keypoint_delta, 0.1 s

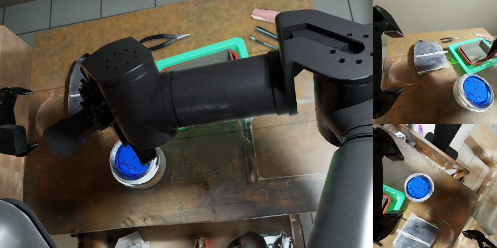R -277 697 205, -21 97 -15, -58 0 81, 107. L -512 711 281, 28 84 46, -13 51 -85, 107. Camera 848, -22 92 31, 97 23 0

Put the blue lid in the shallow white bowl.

done
